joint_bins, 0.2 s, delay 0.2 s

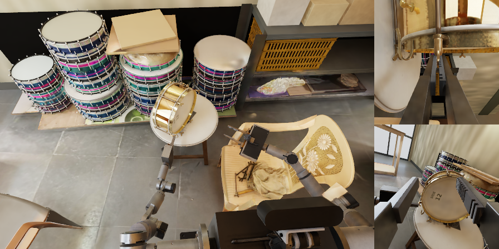R joints 132 -74 -125 -81 93 31 -73, 515 -13 467, 54 84 0, 79 -50 35, 43. L joints -104 -92 115 -40 -12 -38 -85, 663 258 195, 96 -29 3, -3 1 100, 4. Camera -46 230 1328, 58 -4 -81, -7 -100 1

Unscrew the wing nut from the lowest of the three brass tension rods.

128 128 128 128 128 128 128 120 128 129 129 128 128 128 126 117
